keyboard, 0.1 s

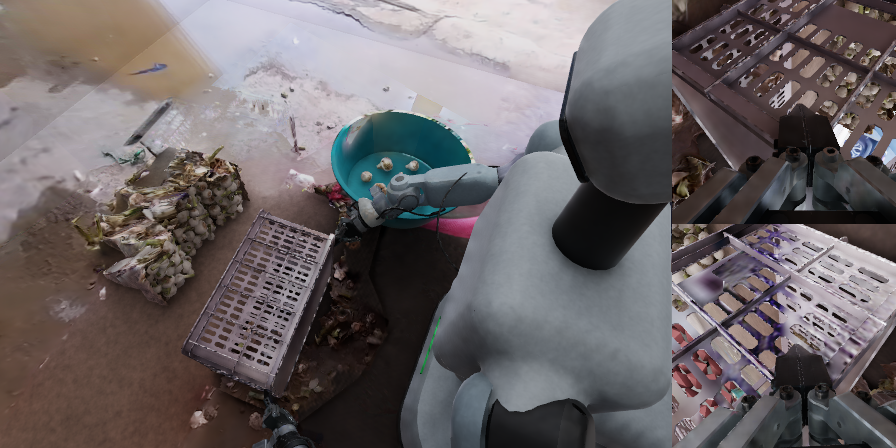R -33 977 511, -76 56 -32, 63 74 -21, 0. L -176 977 102, -48 51 71, -55 -81 21, 0. Camera 1145, 0 85 52, 100 0 0

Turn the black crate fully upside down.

R> r1 s1 L> s1
